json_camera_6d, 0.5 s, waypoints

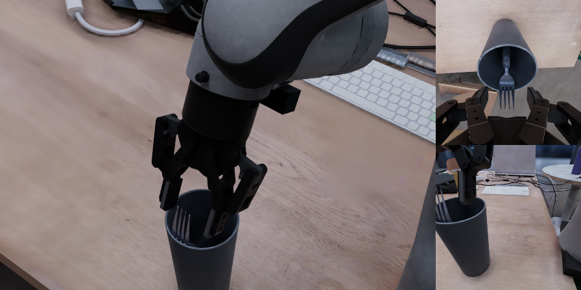R -30 73 756, -25 88 41, 77 44 -46, 54. Camera 802, 0 -67 -74
{"arm": {"position": [-0.030, 0.073, 0.756], "rotation": [0.586, -0.200, 0.785, 0.770, 0.439, -0.463], "gripper": 0.054}}

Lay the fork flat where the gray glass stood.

{"arm": {"position": [-0.036, 0.081, 0.753], "rotation": [0.569, -0.211, 0.795, 0.781, 0.441, -0.443], "gripper": 0.054}}
